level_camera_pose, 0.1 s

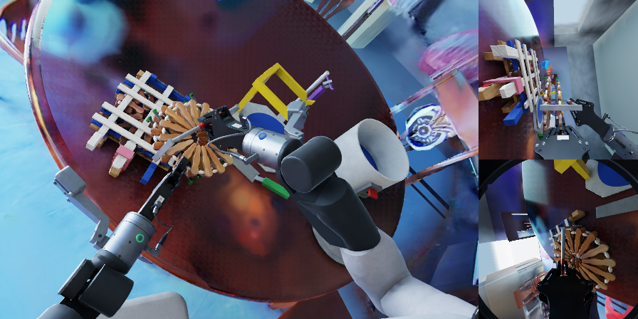R 190 516 391, -43 70 58, 49 72 -50, 8. L 169 562 317, 44 -4 89, 4 -100 -6, 6. Camera 697, 40 77 49, 89 -46 0
R548629348457570558549572450008 L542640329544496589504400494006

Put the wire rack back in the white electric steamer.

R548629348457570558549572450000 L541640330544496590503400493000
